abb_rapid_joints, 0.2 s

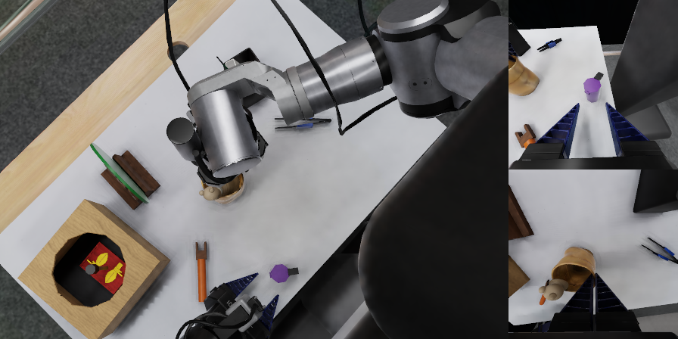R joints -50 -17 63 -74 -46 79 -16, 300 -32 69, 1 1 -100, -21 -98 -1, 6. L joints -16 51 -73 -79 -33 -32 51, 120 93 43, -5 -83 -55, -100 6 0, 53. Camera 176 60 995, 11 -12 -99, -74 -68 0
T_ROB_R: MoveAbsJ [-50.4,-17.4,62.6,-73.8,-46.1,78.8,-15.5], vmax, fine, tool0;
T_ROB_R: g_MoveTo 5.9;
T_ROB_L: MoveAbsJ [-16.4,51.0,-73.1,-78.5,-33.1,-31.9,50.8], vmax, fine, tool0;
T_ROB_L: g_MoveTo 52.9;

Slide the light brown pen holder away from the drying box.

T_ROB_R: MoveAbsJ [-50.3,-17.4,62.6,-73.8,-46.1,78.8,-15.5], vmax, fine, tool0;
T_ROB_R: g_MoveTo 0.0;
T_ROB_L: g_MoveTo 53.9;
